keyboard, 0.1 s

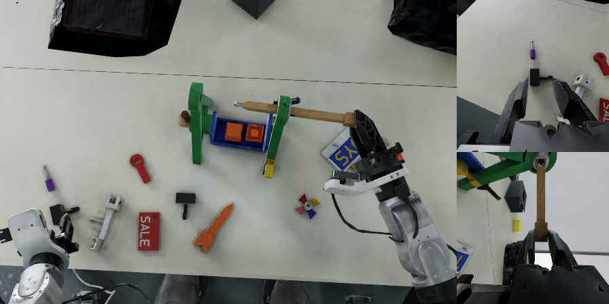R 201 642 210, -37 0 93, 0 -100 0, 18. L -310 775 65, -20 70 68, 95 -3 31, 36. Camera 834, 0 97 24, 100 0 0

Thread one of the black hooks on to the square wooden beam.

R> x18 L> a1 z2
